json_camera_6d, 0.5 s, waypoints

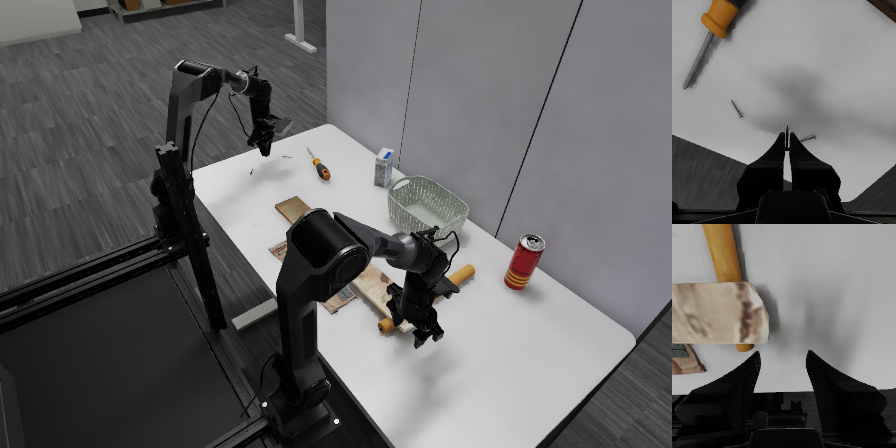R 152 222 902, -2 74 67, 57 56 -61, 56. L -228 -234 1416, 0 74 67, -44 60 -66, 4. Camera 840, 1 -74 -67
{"right": {"position": [0.152, 0.222, 0.902], "rotation": [0.824, -0.369, 0.431, 0.567, 0.557, -0.607], "gripper": 0.056}, "left": {"position": [-0.228, -0.234, 1.416], "rotation": [0.898, 0.296, -0.325, -0.440, 0.604, -0.665], "gripper": 0.004}}

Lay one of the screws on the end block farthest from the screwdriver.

{"right": {"position": [0.153, 0.222, 0.902], "rotation": [0.819, -0.375, 0.435, 0.574, 0.554, -0.603], "gripper": 0.056}, "left": {"position": [-0.226, -0.229, 1.410], "rotation": [0.904, 0.291, -0.314, -0.428, 0.605, -0.671], "gripper": 0.000}}
